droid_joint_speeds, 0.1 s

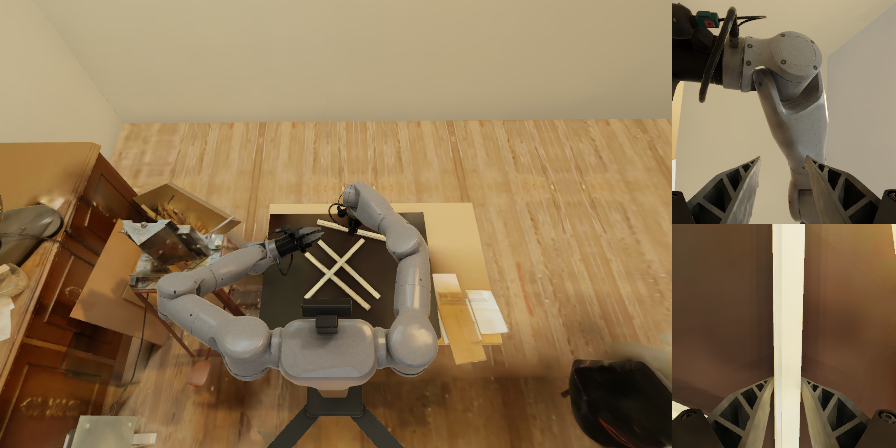R joints -6 -80 -29 -42 43 41 57, 535 -92 77, 0 0 -100, 96 -28 0, 18. L joints 23 -32 18 -93 -150 30 -50, 414 38 288, 29 -93 22, 6 25 97, 33. Camera -155 -25 1392, 48 1 -88, 0 -100 -1

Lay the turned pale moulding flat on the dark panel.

[0.14, 0.06, -0.01, -0.18, -0.01, 0.04, 0.05, 0.57, 0.00, 0.00, 0.00, 0.00, 0.00, 0.00, 0.00, 0.57]
